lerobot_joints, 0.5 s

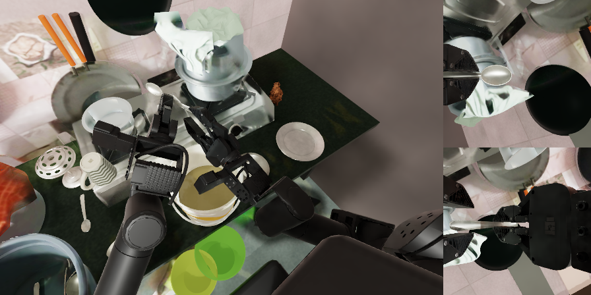R joints -3 -20 32 -131 57 39 4, 539 -113 357, 98 11 16, -9 -47 88, 36. L joints -42 18 -46 -112 99 -5 49, 597 -70 387, 86 -48 -16, -9 -47 88, 10. Camera 163 46 819, 45 -30 -84, -56 -83 0
{"right_j1.pos": -3.0, "right_j2.pos": -20.2, "right_j3.pos": 32.1, "right_j4.pos": -130.7, "right_j5.pos": 57.5, "right_j6.pos": 39.4, "right_j7.pos": 3.6, "right_grip.pos": 33, "left_j1.pos": -41.5, "left_j2.pos": 18.0, "left_j3.pos": -46.0, "left_j4.pos": -111.6, "left_j5.pos": 99.0, "left_j6.pos": -5.1, "left_j7.pos": 48.8, "left_grip.pos": 9}

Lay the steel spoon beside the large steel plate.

{"right_j1.pos": -6.1, "right_j2.pos": -20.6, "right_j3.pos": 32.8, "right_j4.pos": -128.7, "right_j5.pos": 56.0, "right_j6.pos": 40.2, "right_j7.pos": 3.5, "right_grip.pos": 29, "left_j1.pos": -41.5, "left_j2.pos": 18.0, "left_j3.pos": -46.0, "left_j4.pos": -111.6, "left_j5.pos": 99.0, "left_j6.pos": -5.1, "left_j7.pos": 48.8, "left_grip.pos": 0}
